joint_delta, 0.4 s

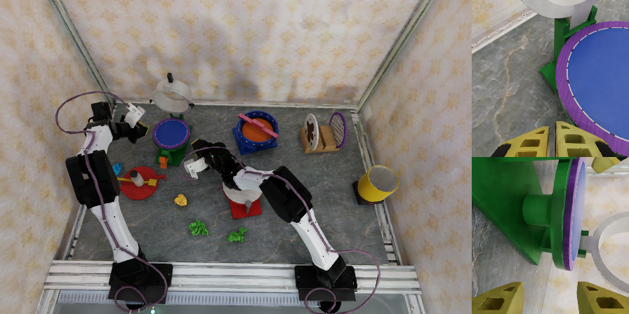R joints 45 138 88 33 -2 -90, 460 160 79, 66 69 -30, 21 22 95, 33. L joints 23 127 99 -31 42 51, 535 358 95, 57 -52 -64, -68 -74 -1, 0. Camera -108 11 995, 50 -1 -87, 1 -100 2

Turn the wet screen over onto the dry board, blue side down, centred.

R501517515511492493501 L500502501494498499500
